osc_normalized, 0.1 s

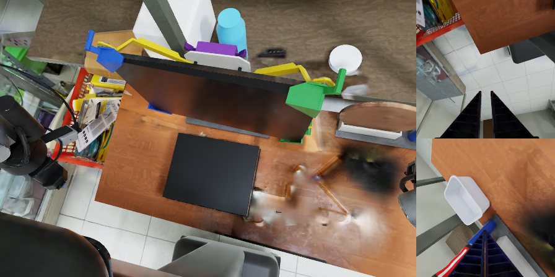R 388 -543 88, 44 -37 -82, -52 64 -57, 4. L 157 340 216, -24 10 -97, -38 -93 0, 17. Camera 179 -173 854, 22 23 -95, 18 -96 -20

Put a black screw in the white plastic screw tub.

[0.045, -0.093, 0.027, -0.055, -0.001, 0.020, 1.00, 0.000, 0.000, 0.000, 0.000, 0.000, 0.000, 0.66]
